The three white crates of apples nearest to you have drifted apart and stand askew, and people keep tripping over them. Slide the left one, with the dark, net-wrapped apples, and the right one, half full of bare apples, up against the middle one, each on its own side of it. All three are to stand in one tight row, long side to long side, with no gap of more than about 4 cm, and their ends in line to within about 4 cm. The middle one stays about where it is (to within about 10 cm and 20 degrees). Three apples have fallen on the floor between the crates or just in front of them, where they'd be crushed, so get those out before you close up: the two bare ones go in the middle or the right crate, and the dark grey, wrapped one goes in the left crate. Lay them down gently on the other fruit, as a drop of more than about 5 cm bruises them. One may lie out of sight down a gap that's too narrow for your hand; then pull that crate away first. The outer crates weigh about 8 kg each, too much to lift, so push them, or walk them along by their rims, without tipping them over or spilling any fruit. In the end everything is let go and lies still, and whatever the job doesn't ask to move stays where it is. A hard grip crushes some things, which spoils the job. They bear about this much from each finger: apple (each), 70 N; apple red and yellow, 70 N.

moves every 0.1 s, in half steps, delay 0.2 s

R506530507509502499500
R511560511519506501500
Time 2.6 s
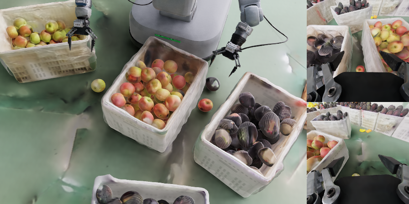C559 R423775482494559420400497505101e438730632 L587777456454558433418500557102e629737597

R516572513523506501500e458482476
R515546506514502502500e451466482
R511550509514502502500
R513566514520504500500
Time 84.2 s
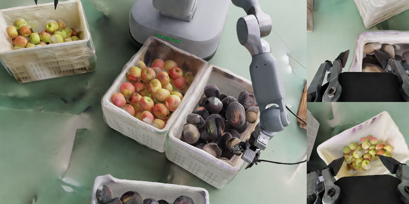C559 R369772551484593465403492522101e428628601 L604805353476593471414494551075e605696455

L496502494
L500500500
L500500500
hold
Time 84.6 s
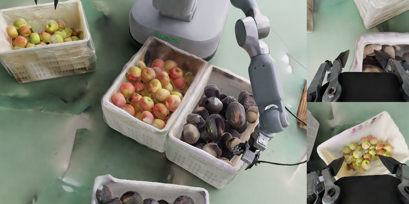C559 R369772551484593465403492522101e428628601 L603805353476593471414494551075e604698455

hold
hold
hold
hold
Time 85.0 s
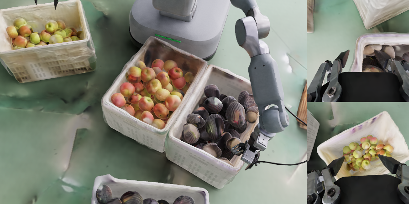C559 R369772551484593465403492522101e426629600 L604805353476593471414494551075e605695455

hold
R474508485507496503500 L508478501
R450518468514492508500 L516454503
R436518456515490511500 L524434499
R460510472510494507500 L517456501
R457512473510492508500 L505462513
R445518470513490510500 L500458526
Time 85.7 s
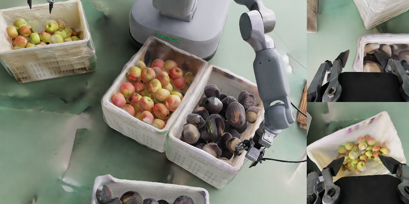C559 R361775545482595473402485516101e421634597 L607795353476593471414494550075e607686455

R437520458516490509500 L497442527
R455510472510494507500 L496464520
R456512471506494507491 L496474531502500501514
R446518469511490509491 L496472546500500500507
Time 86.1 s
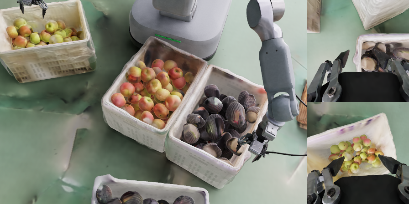C559 R351779539478596481403479508101e415640592 L606787357476593471414494551075e610672457

R439520459513490510493 L493460553
R456510471506494507500 L492476540
R457512473504492506494 L494480541502500501509
R446518469508488508494 L497476549500500500509
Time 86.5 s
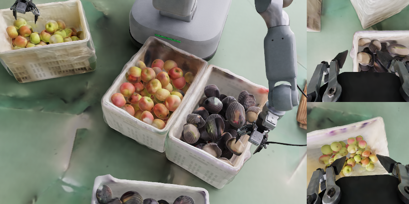C559 R342782534474595486404473500092e409648588 L605782365476593471414494550082e614660461

R438522461510488508495 L492466555499500502507
R456512475506494507500 L494480541e504458521
R455514477503494508500 L494480541502502501511e502460520
R445520470503488508500e484530454 L496476550501502498511
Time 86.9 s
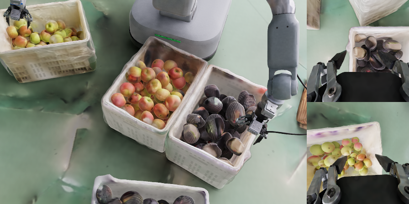C559 R332786528470595489405469491086e405656582 L604777374476593471414493550090e617650467

R439524464503486508500e485536442 L492468555500500500509
R455512479503492508500 L494482541
R455512477501494507500 L497494516
R446518469502492505500
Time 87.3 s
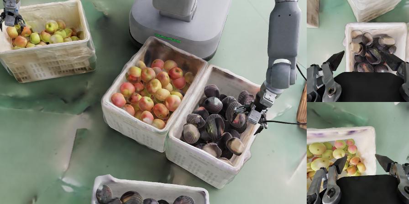C559 R323790522466593489408465483086e403663574 L603773383476593472414494551101e618643471

R438522463504490506500
R453512478501494507500
R459524483
R458540476
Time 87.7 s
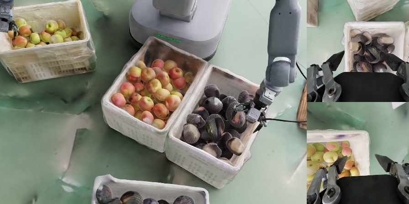C559 R314794516464592488410462477086e401670563 L603773383476593472414493551101e619642472

R453546472
R465524485
R477526497
R487534495
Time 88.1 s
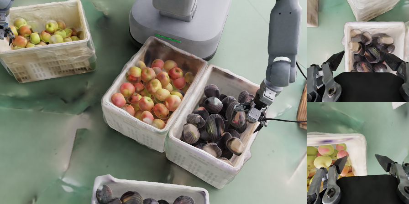C559 R307802512464592488410462477086e401681554 L603772383476593472414494551101e619642472

R493540495
R493524497
R494520498
R497518497
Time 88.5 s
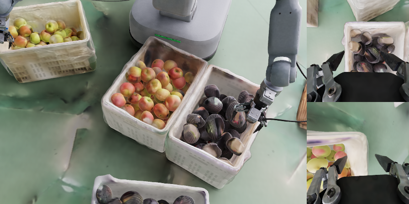C559 R305808512463592488411461478086e402689551 L603772383476593472414494551101e619642472

R499518497
R499514497
R500514496
R500512496 Le490496498
